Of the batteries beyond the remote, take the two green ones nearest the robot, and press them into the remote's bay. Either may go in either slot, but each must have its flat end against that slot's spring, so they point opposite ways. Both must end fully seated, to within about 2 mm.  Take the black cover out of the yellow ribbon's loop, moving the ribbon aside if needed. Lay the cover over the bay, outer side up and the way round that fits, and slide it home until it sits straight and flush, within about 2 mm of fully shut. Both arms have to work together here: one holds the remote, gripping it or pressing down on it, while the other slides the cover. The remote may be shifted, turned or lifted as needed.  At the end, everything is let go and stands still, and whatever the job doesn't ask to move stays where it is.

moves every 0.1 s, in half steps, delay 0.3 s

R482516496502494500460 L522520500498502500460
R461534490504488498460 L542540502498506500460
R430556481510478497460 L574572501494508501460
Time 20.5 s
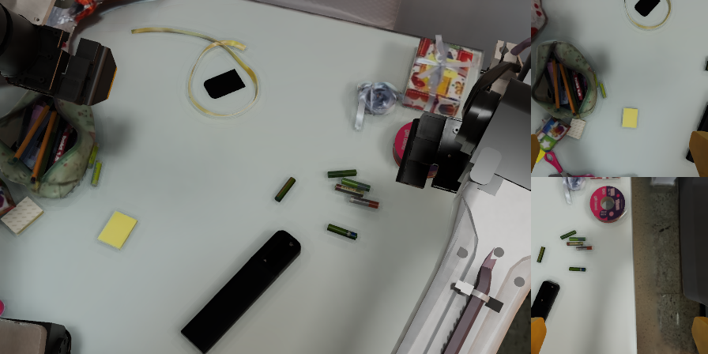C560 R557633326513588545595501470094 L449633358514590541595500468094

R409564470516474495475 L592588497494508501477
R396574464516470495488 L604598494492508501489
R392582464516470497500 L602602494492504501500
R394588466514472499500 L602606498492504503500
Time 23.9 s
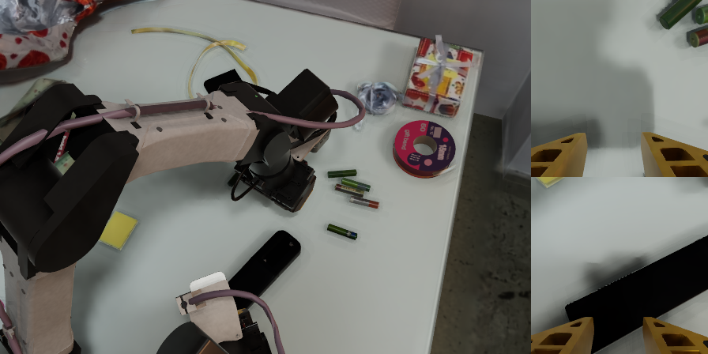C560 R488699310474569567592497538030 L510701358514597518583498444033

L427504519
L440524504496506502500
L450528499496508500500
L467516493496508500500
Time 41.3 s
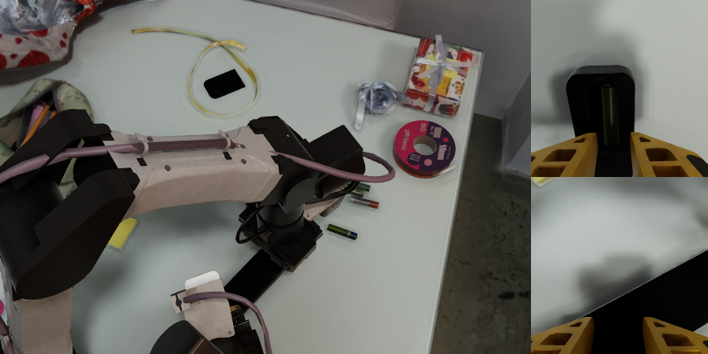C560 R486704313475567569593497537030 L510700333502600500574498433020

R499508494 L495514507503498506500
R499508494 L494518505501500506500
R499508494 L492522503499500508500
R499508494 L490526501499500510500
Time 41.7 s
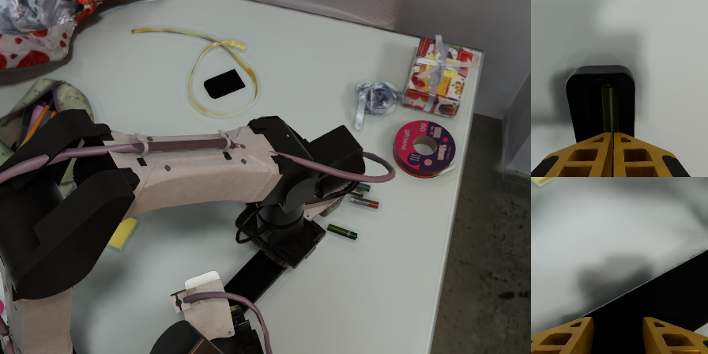C560 R486704313475567569593497537030 L510700333502600500574498433000

R499508494 L490532501497500510500
R499508494 L488536499497500512500
R499508494 L488538499495500513500
R499508494 L488536499495500513500
R499508494 L488536499495500513500
R499508494 L488536499497500512500
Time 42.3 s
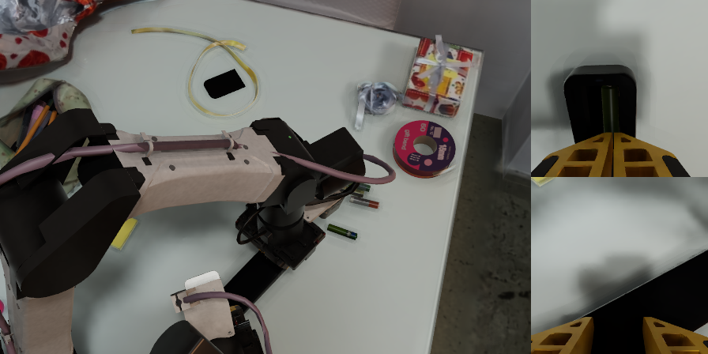C560 R486704313475567569593497537030 L509702332501600499574499433000

R499508494 L490532501497500510500
R501508494 L490528501497500510500
R499508494 L494512503501500506500
R499508494 L501496506504500500500
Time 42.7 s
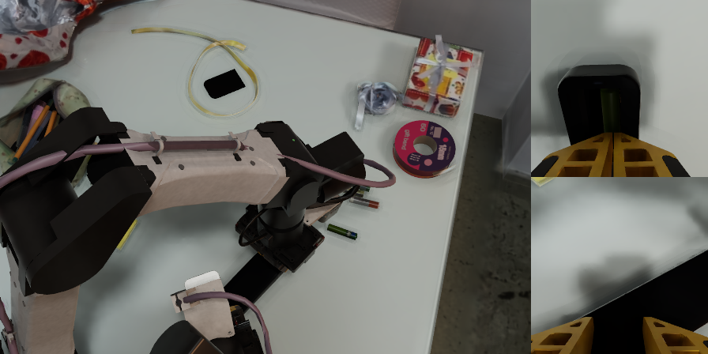C560 R486704313475567569593497537030 L509703332499600498574499433000

R499508494 L505474508509500493500
R499508494 L509452509513500487500
R499508494 L507444507513500485500
R501508494 L502454504511500489500
R499508494 L496480500508500495500
R499508494 L492500499
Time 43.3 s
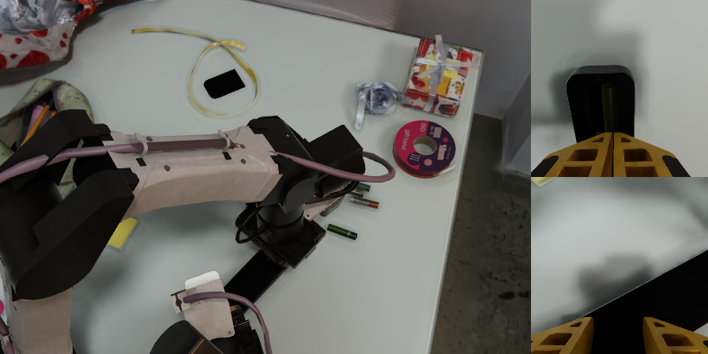C560 R486704313475567569593497537030 L510698333504600501574498433000

R499508494 L490508499
R499508494 L492510501
R499508494 L494508501
R499508494 L494508501
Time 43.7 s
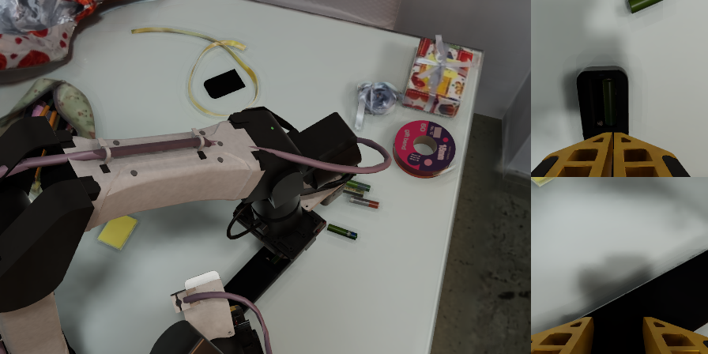C560 R486704313475567569593497537030 L511693333510599505574496433000

R501508494 L496506502
R499508494
R499508494
R499508494
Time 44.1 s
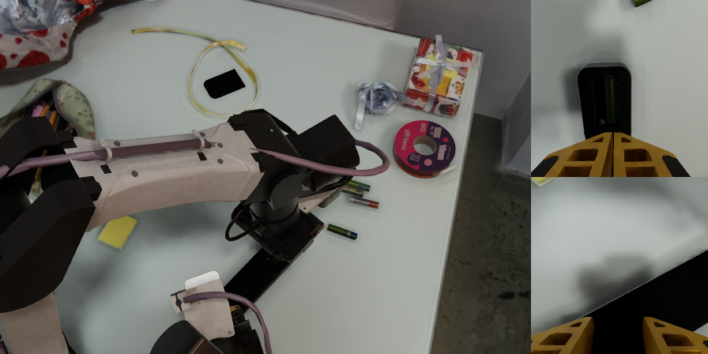C560 R486704313475567569593497537030 L510694333509600505574497433000

R499508494
R499508494
R499508494
R499508494 L518500504497520506532
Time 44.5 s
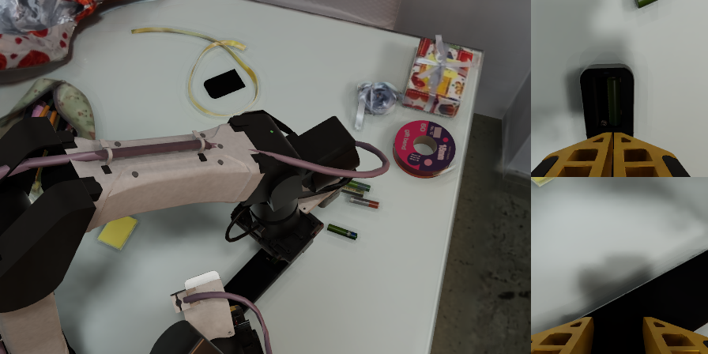C560 R486704313475567569593497537030 L510694333508599506574498433000

R499508494 L535500509495540511532
R499508494 L568500522494576517519
R499508494 L591504530492606523500
R499508494 L608506536496628526500
R499508494 L612508538500642526500
R499508494 L602514539504640526500
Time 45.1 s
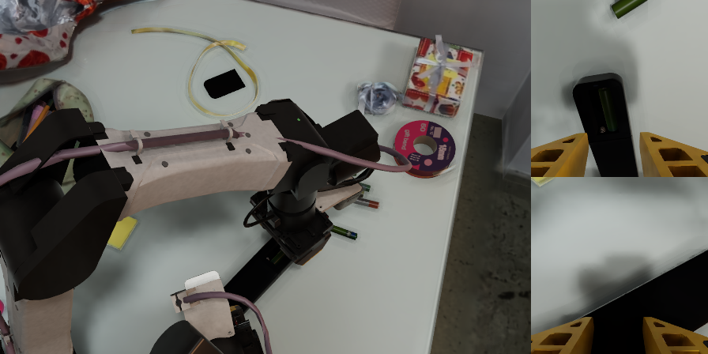C560 R486704313475567569593497537030 L517693335499600500554501416031

R499508494 L592522540506634526500
R499508494 L555538529504596522500
R499508494 L524552520500560520500
R499508494 L501540512498532516500
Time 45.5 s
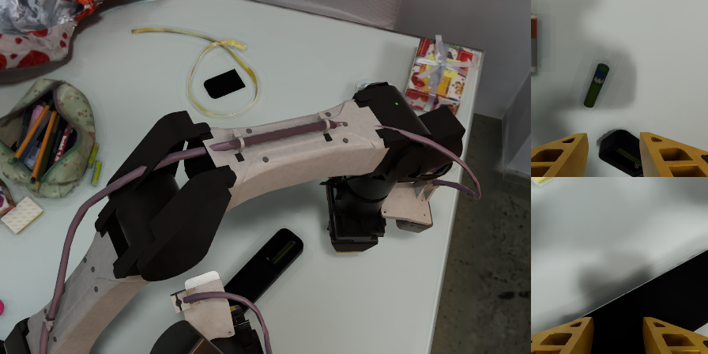C560 R486704313475567569593497537030 L534694340487599505489504401031

R499508494 L501524510497516508500
R499508494 L503512506498510504500
R501508494 L505508506498506502500
R499508494 L505508506
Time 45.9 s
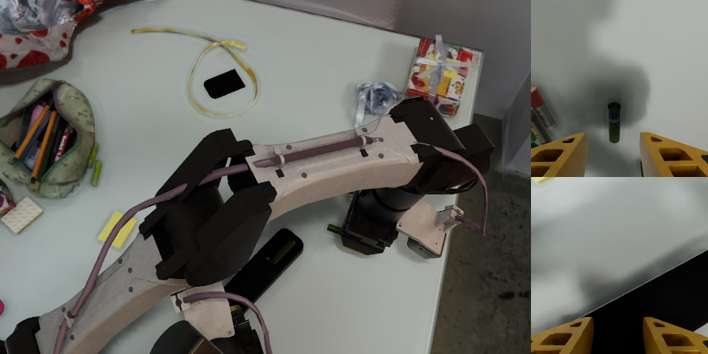C560 R486704313475567569593497537030 L536700342481598510466503406031

R499508494 L504510504
R499508494 L502512502
R499508494 L498512500
R499508494 L500506502
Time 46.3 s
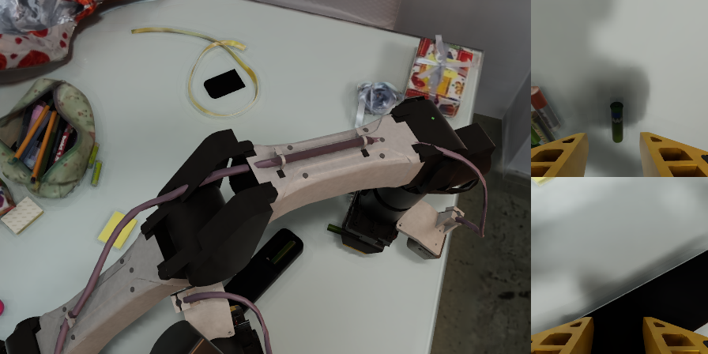C560 R486704313475567569593497537030 L536699342481598510464503407031

R499508494
R499508494
R499508494
R501508494
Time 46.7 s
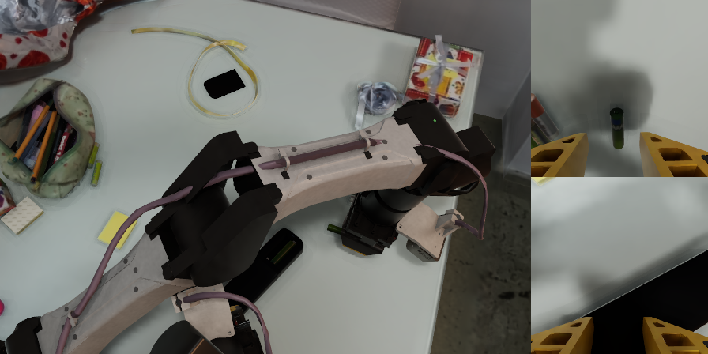C560 R486704313475567569593497537030 L536701343480598510463502407031

R499508494
R499508494 L494502505502498502492
R499508494 L489504511505496506492
R501508494 L489512509505496506495
R499508494 L491518507503496506500
R499508494 L490522505501496506500
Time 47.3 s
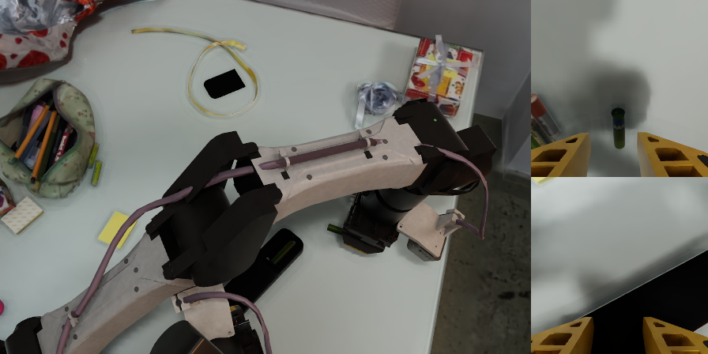C560 R486704313475567569593497537030 L536701343480597510463502407026

R501508494 L488526503499496508500
R499508494 L490526503501496506500
R499508494 L492522505501496506500
R499508494 L492514505
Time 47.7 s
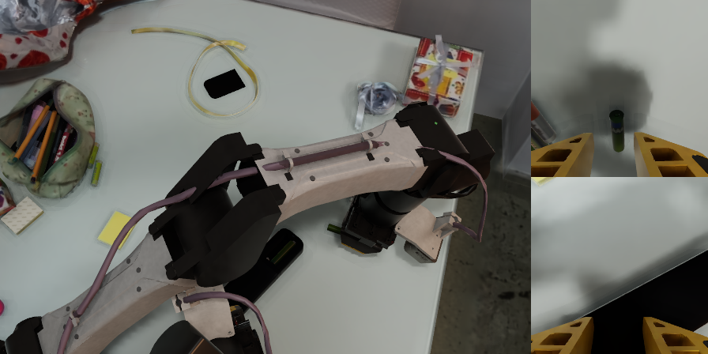C560 R486704313475567569593497537030 L535703343477597510463500407024

R499508494 L494512505
R499508494 L494506505
R499508494 L496504504
R499508494 L494504505
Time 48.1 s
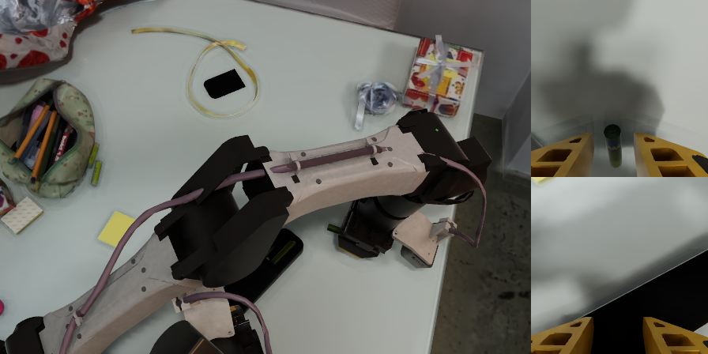C560 R486704313475567569593497537030 L534706343474596509463499407024

R499508494 L496504504
R499508494 L494504505
R499508494 L494504503
R501508494 L494504501
R499508494 L494504501
R499508494 L496502500
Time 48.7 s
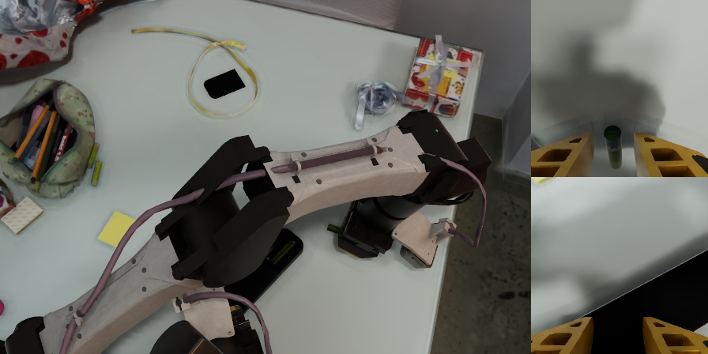C560 R486704313475567569593497537030 L534706343474596509463499407024

R499508494
R499508494
R499508494
R499508494
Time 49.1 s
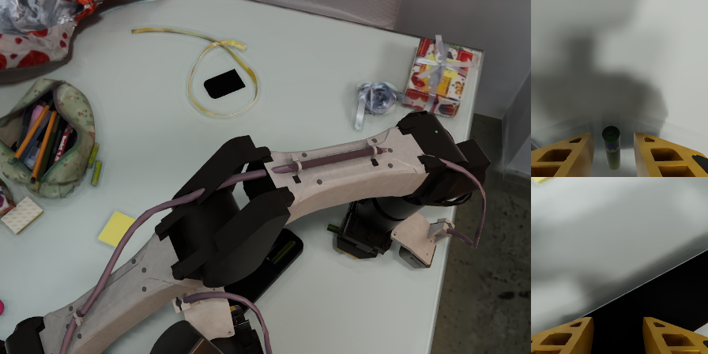C560 R486704313475567569593497537030 L534707343473596509464499407024

R499508494
R499508494
R499508494
R499508494 L500500500500500500476
R499508494 L500500500500500500476
R499508494 L500500500500500500492
R499508494 L500500500500500500492
R501508494 L500500500500500500492
R499508494 L504480502502502496492
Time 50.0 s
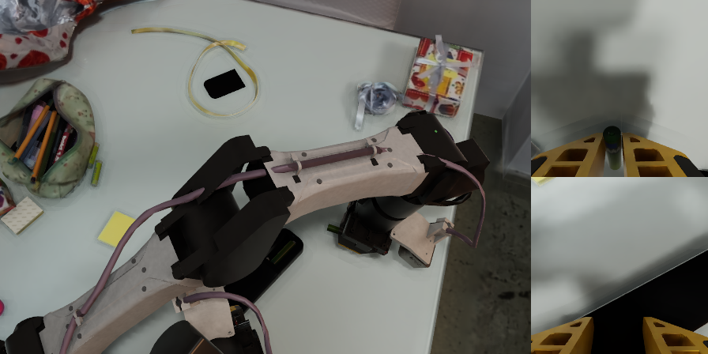C560 R486704313475567569593497537030 L534707343473596509464499407009

R499508494 L508458503503502490492
R499508494 L507426505506490481492
R499508494 L505396508509480471492
R499508494 L482400504507444465492
R499508494 L462424498501414464492
R499508494 L441456490493394467492
R499508494 L436478484491386467492
R499508494 L438480478493384467492
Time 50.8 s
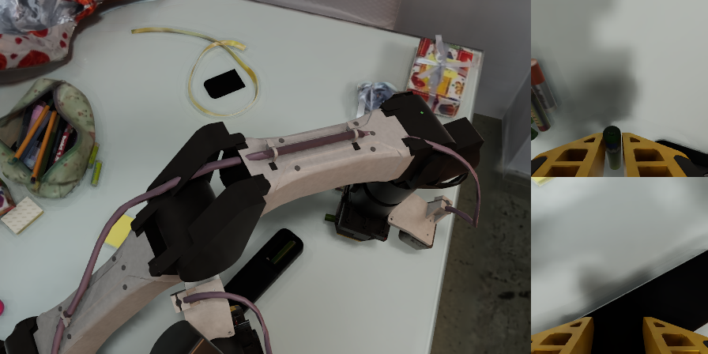C560 R486704313475567569593497537030 L530696344483598509485507401009

R499508494 L442472477497382464492
R499508494 L452478478499396470492
R499508494 L458490482498408478492
R499508494 L476504484495440490492
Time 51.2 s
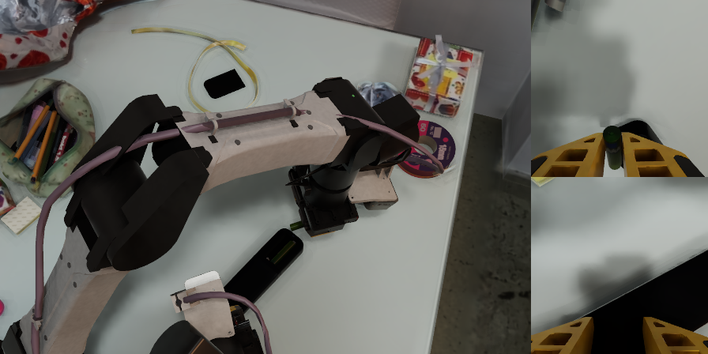C560 R486704313475567569593497537030 L518698343494600502542504409009

R499508494 L491514487492466497492
R499508494 L503502494496484496492
R499508494 L508498495498492496492
R499508494 L506498495
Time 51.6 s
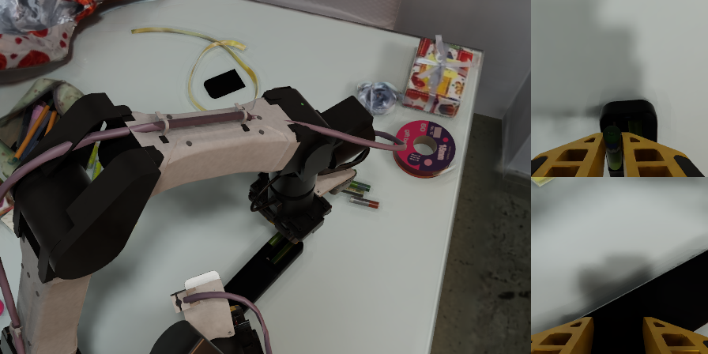C560 R486704313475567569593497537030 L512699341499600501572501430009

R501508494 L506498495
R499508494 L506498495
R499508494 L506498495
R499508494 L504498496
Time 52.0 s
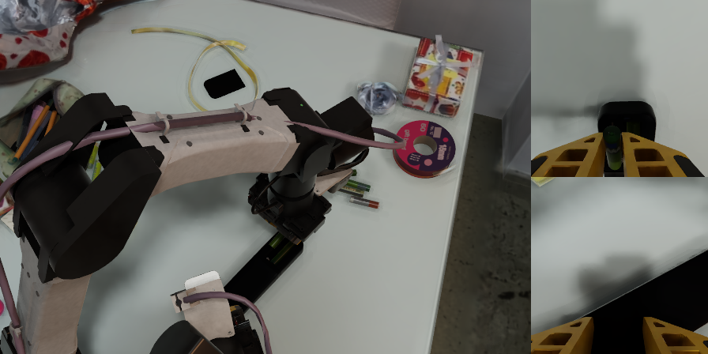C560 R486704313475567569593497537030 L512699341499600500574501433009

R499508494 L504498496
R499508494 L504498498
R499508494
R499508494
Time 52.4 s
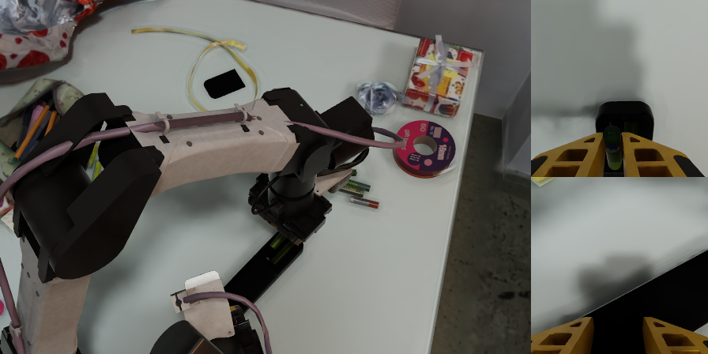C560 R486704313475567569593497537030 L513699341500600500574500433009

R499508494
R499508494
R499508494 L500502498
R499508494 L500504498
R499508494 L500508496498500502492
R499508494 L498508496
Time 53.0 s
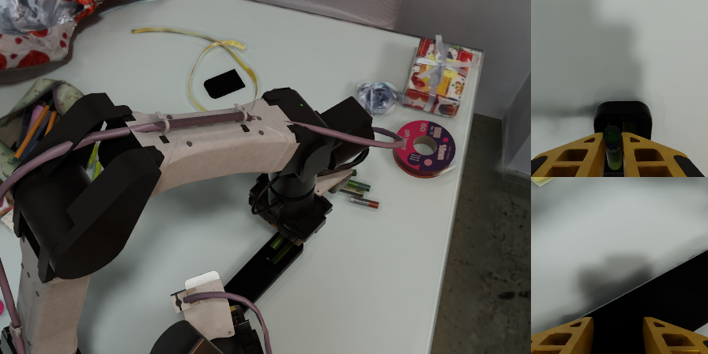C560 R486704313475567569593497537030 L513699341500600499574499433009

R499508494 L498510498496500502492
R499508494 L498512496
R499508494 L498512496
R499508494 L498514496
R499508494 L498514496
